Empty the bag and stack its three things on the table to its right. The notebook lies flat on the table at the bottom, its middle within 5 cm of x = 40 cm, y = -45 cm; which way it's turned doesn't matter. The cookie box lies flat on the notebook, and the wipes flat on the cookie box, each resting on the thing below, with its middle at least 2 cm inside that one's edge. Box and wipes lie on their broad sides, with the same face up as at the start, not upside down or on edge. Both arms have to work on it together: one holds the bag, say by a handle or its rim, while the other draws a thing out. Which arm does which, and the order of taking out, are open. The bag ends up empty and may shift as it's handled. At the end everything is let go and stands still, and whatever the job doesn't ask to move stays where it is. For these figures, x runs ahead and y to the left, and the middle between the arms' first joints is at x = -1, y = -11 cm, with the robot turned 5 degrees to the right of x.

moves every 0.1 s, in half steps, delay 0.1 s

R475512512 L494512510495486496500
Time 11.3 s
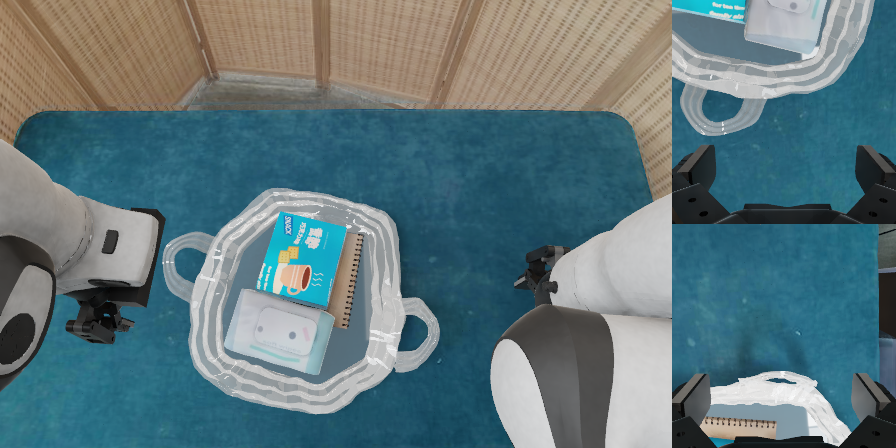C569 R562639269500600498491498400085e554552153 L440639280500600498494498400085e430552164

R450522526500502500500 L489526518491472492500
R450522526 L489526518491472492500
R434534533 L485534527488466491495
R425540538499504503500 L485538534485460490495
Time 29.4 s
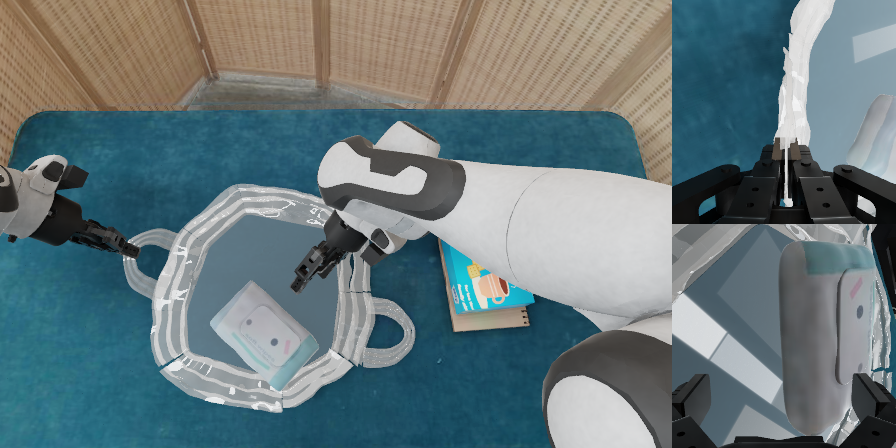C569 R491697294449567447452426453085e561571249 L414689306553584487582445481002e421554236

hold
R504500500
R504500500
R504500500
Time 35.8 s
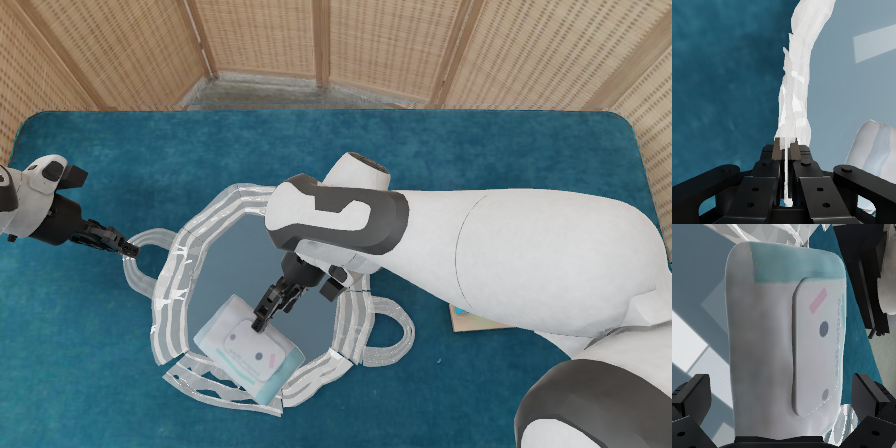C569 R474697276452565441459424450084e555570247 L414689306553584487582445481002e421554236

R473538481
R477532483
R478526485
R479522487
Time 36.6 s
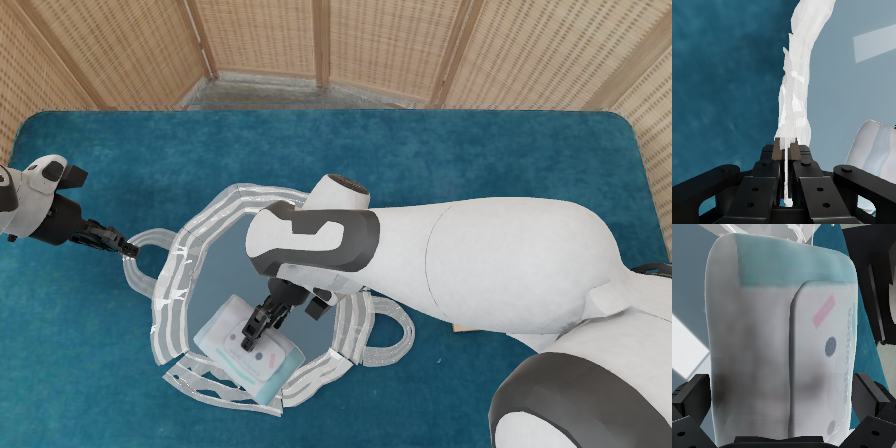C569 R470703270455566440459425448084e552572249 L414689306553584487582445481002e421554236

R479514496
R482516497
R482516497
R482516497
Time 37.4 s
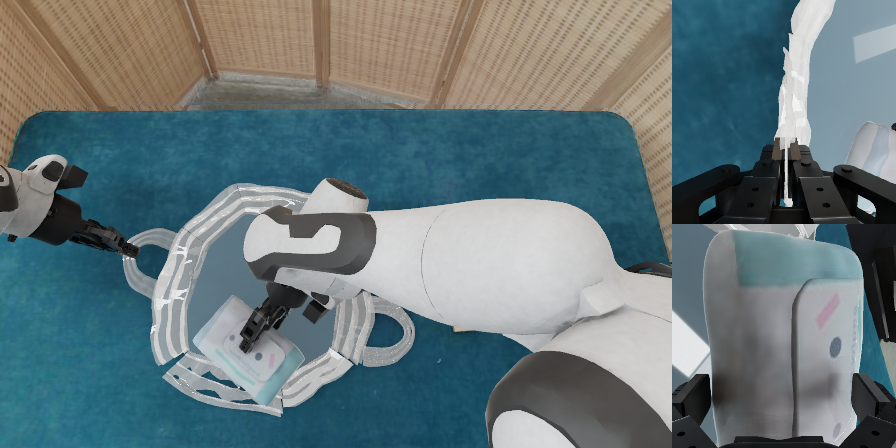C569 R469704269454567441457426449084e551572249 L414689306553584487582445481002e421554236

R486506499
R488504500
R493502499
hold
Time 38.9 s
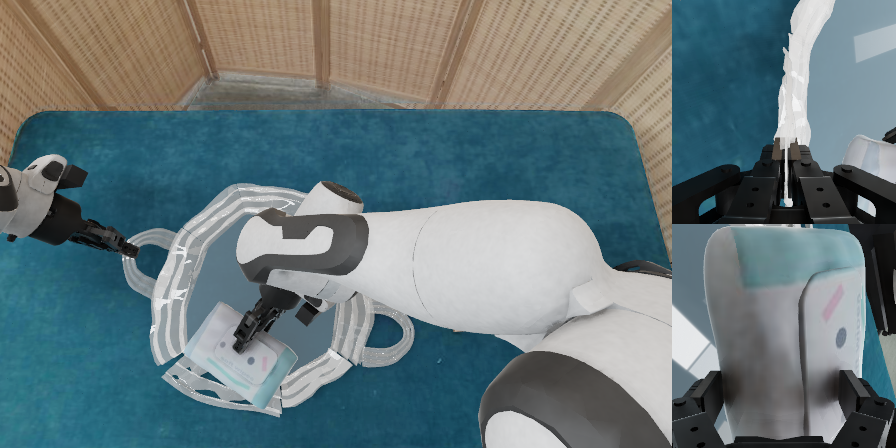C569 R465704269452567443458425448068e550573250 L413689306553584487582445481002e421554236

R508504493499498498460
R508504493499498498460
R508504493499498498460
R508504493
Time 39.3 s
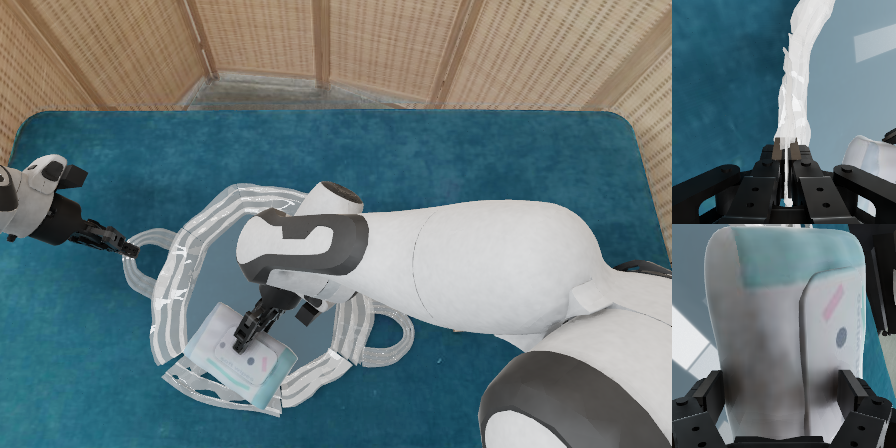C569 R465704269452566442458425448066e550573250 L414689306553584487582445481002e421554236

R508502493
R508502493
R509502495
R509502495
R509502495
R509502495
R509502495
R509502495
R509502495
R509492495
R510480497497498499490
R512466500
R514452504496500500490
R517434513495500503490
R521418520493500504490
R522404531494502506490
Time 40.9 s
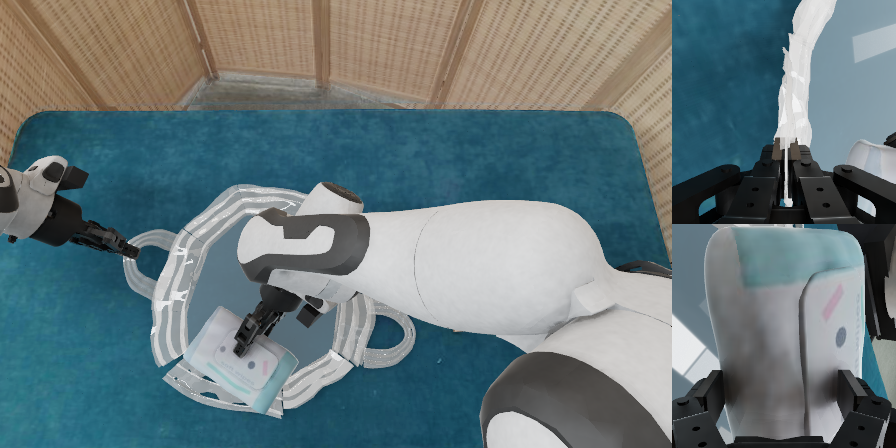C569 R466703268453565440459424450066e551572249 L414689306553584487581445481002e421554237

R521394536494502506490 L498498504
R512408533497504506490 L498498504
R503426526 L498498504
R497442518 L498498504
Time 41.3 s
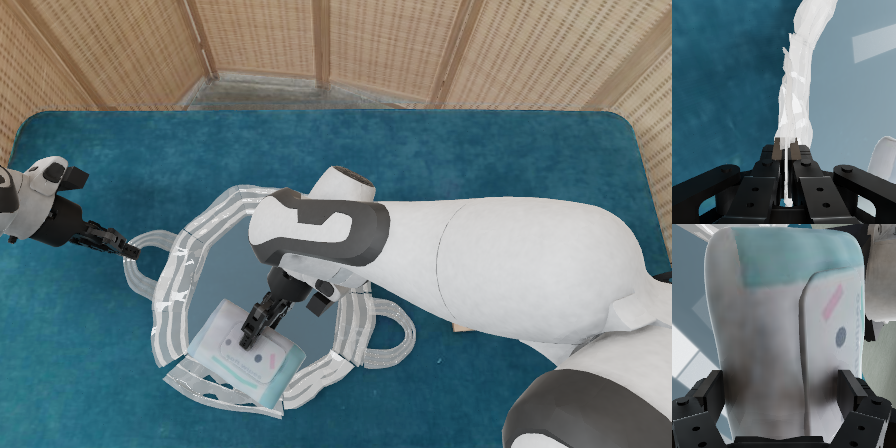C569 R470696270452563438461422451066e553569247 L414689306553584487581445482002e421555237

R494452513 L498498504
R493456511 L498498504
R494456513 L498498504
R496460514 L498498504
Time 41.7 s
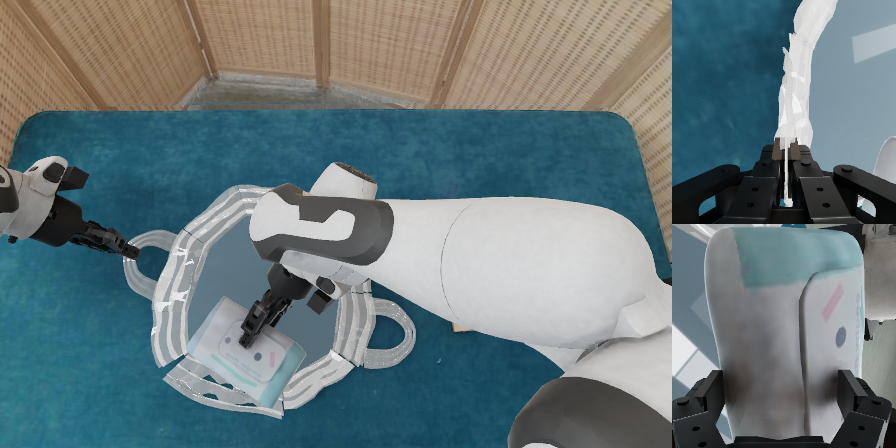C569 R469694270452562438461421452066e553568246 L414689306553584487581445482002e421555237

R498468513 L499498503
R499482507
R499494503
hold
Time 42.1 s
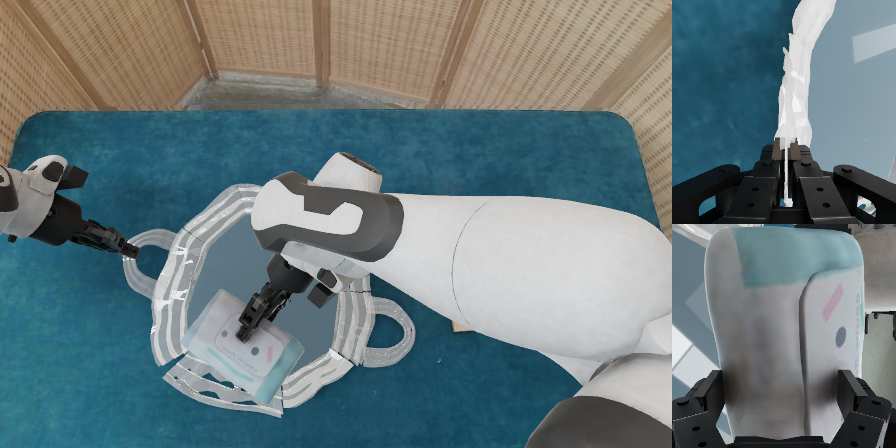C569 R469689272450561439462421452066e554566243 L414689306553584487582445481002e421555237

R498508497
R498508497
R498508497
R499508498
R497506499
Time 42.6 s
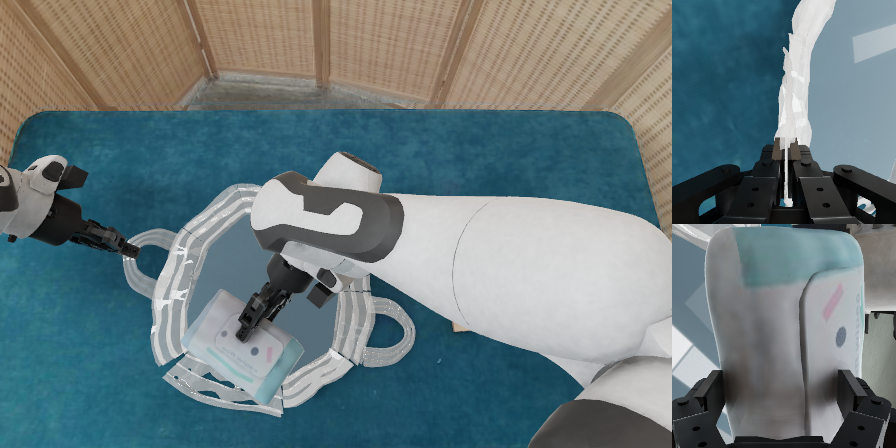C569 R469688272450561439461421452066e554566243 L414689306553584487582445481002e421555237

R498506501
R498504501
R499504503
R498502504
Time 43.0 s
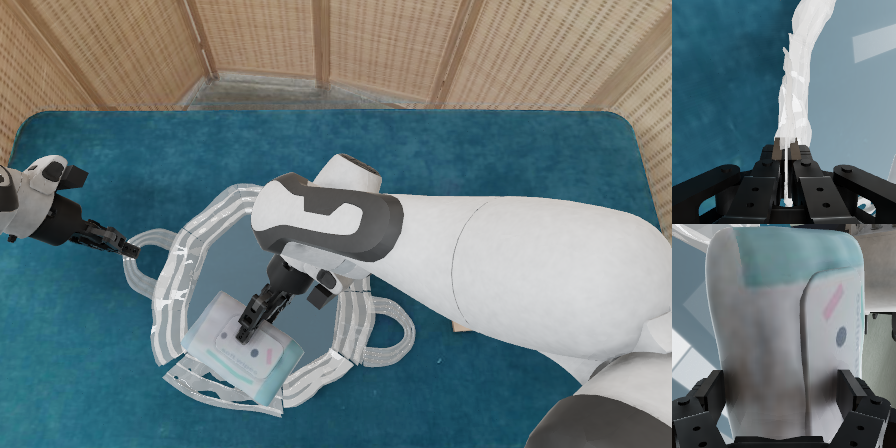C569 R469689272450561438461421453065e554566244 L414689306553584487582445481002e421555237

R499502505
R499502505
R528496512502504499490
R556492521503510498490
R579488526503516498490
R599482529503518498490
R610476523503518498490
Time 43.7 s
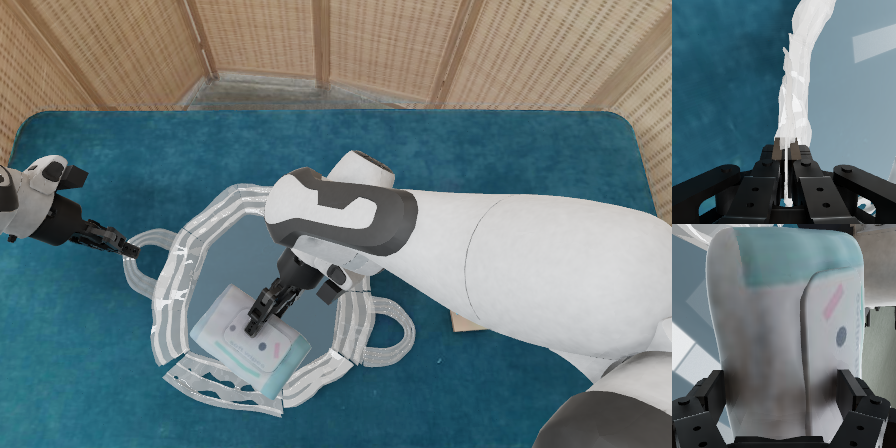C569 R474689275447561441459421455065e556565243 L414689306553584487582445481002e421555237

R607474515503516498490
R606470509502516499490
R602470506502516499490
R599470504502516499490
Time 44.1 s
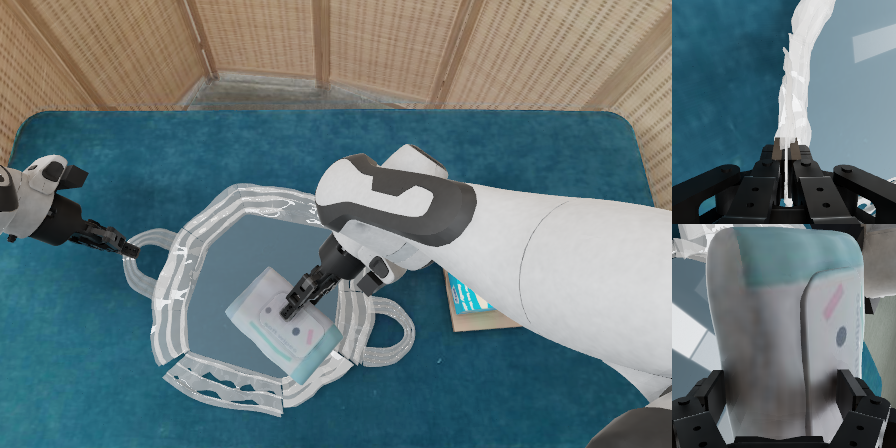C569 R489688281442562447453422459065e561562239 L414689306553584487582445481002e421555237

R600472505502516499490
R600474505503516501490
R598476506503516501490
R598478506503518501490
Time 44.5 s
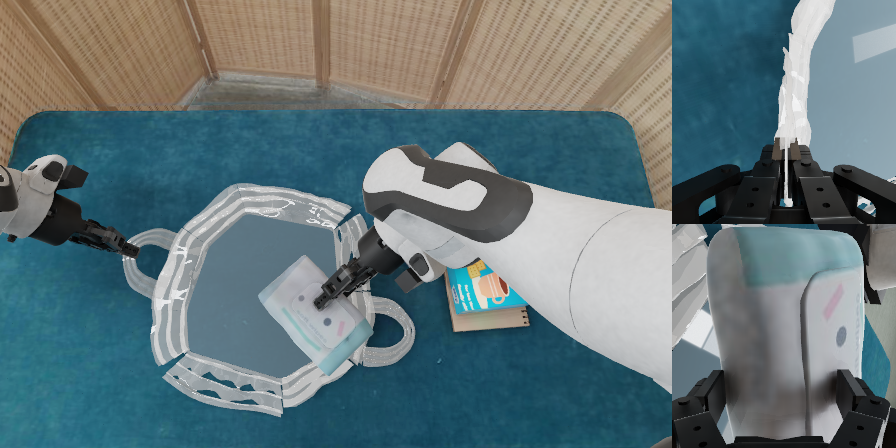C569 R504686285438563454448423463065e564559234 L414689306553584487582445481002e421554237

R599478508503518501490
R595480506503518501490
R596480507501520502490
R596482507501520502490
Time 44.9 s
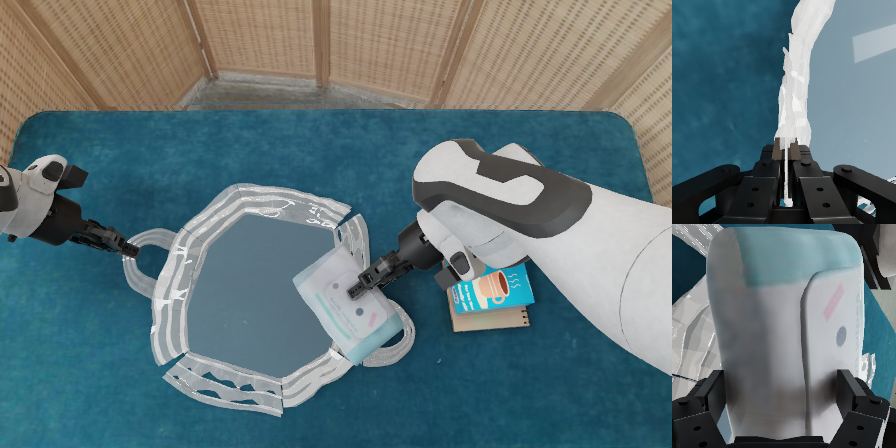C569 R517685289434564460444423468065e567557232 L414689306553584487582445481002e421554237

R594482507501520502490
R594484507501520502490
R593484509501520502490
R591484510501518502490
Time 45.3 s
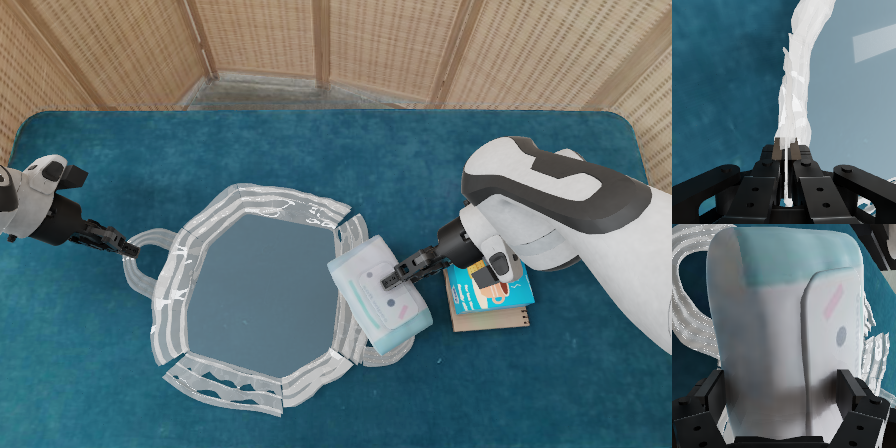C569 R531685292431565468440424474065e571557230 L414689306553584487582445481002e421554237

R590482513501518502490
R592482516502518503490
R591482517502518503490
R592484519502518503490
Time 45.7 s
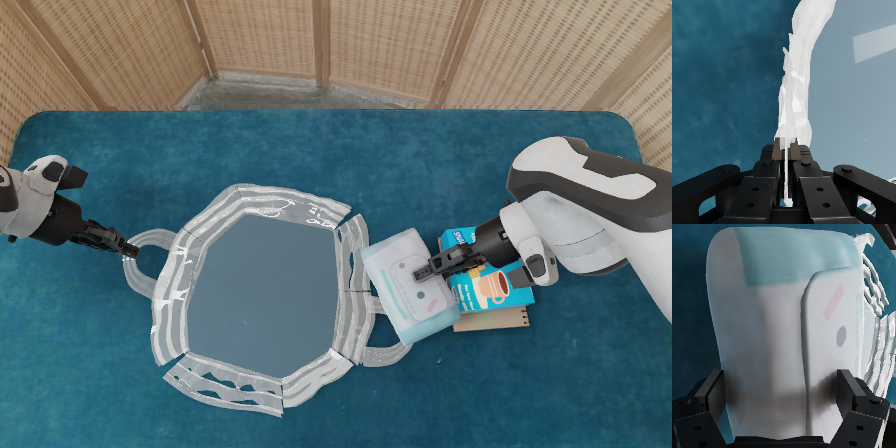C569 R546685295428566477437425482065e575557228 L414689306553584487582445481002e421554236

R593486521502518503490
R590488520502518503490
R591490522502518503490
R592492524500520504490
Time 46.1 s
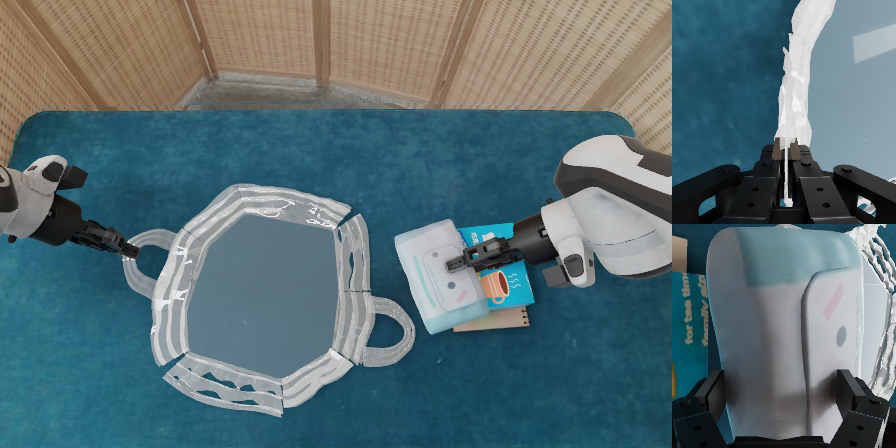C569 R560684299427567485434426488065e579558227 L414689306553584487582445481002e421554236

R589494523500518504490
R590496525500520504490
R591498526499522505490
R577496523499520505490
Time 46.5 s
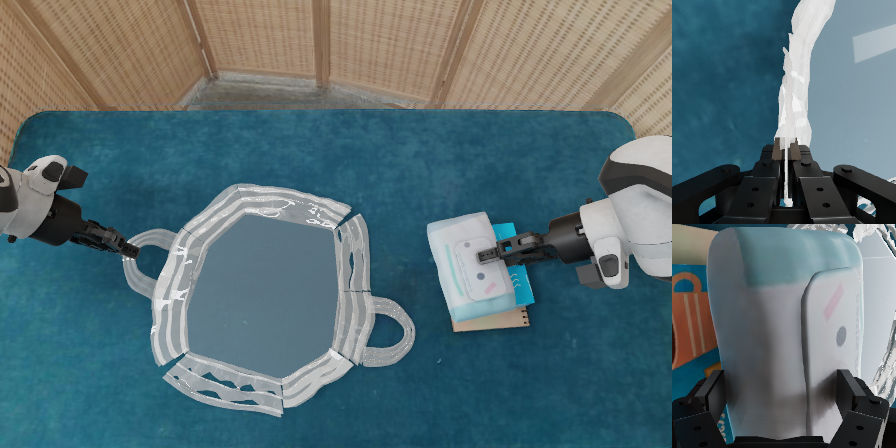C569 R572685302426567493433426493065e582559228 L414689306553584487582445481002e421554236

R561504518499516505490
R545512514499510505490
R526522508499504505490
R512530505
